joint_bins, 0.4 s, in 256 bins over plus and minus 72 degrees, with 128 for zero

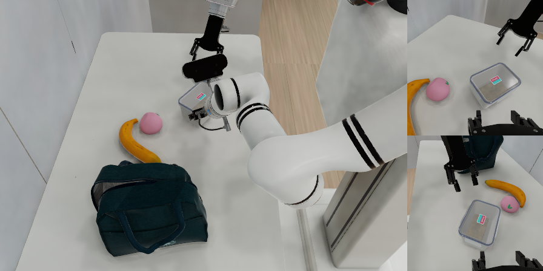R joints 13 86 -76 -54 -97 -86 74, 325 -333 108, 27 56 -79, 95 -29 12, 59. L joints -55 -110 139 79 126 44 -184, 317 -123 107, 18 -60 -78, -93 -35 6, 58. Camera 310 543 803, 1 -65 -76, -100 -2 0

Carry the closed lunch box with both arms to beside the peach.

128 128 128 128 128 128 128 254 128 128 128 128 128 128 128 254
